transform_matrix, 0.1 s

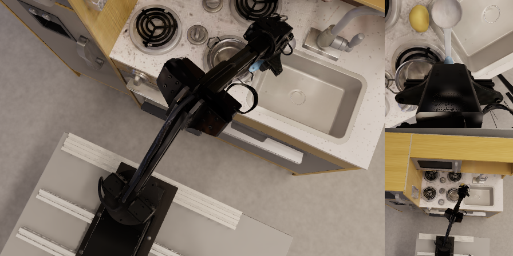R 381 -119 84, 2 -1 -100, -53 -85 0, 17. Camera 63 -93 832, 15 7 -99, 42 -91 0
matrix: 0.849 -0.528 0.018 0.381 -0.528 -0.849 -0.009 -0.119 0.020 -0.002 -1.000 0.084; gripper: 0.017

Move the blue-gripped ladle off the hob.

matrix: 0.799 -0.601 0.017 0.382 -0.601 -0.799 -0.010 -0.162 0.020 -0.002 -1.000 0.072; gripper: 0.000
